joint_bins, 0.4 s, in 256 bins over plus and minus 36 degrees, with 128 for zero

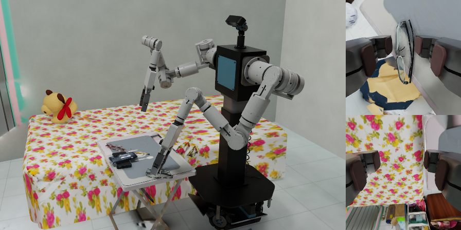R joints 160 -66 57 94 -130 128 -132, 497 -409 155, 26 -5 -97, 19 98 0, 101. L joints -111 -99 134 -110 11 112 -2, 607 248 25, 45 0 -89, -56 -78 -28, 58. Camera 1028 1678 881, -32 -88 -34, -94 34 0

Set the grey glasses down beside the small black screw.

128 128 128 128 128 128 128 255 129 129 129 127 128 127 128 125
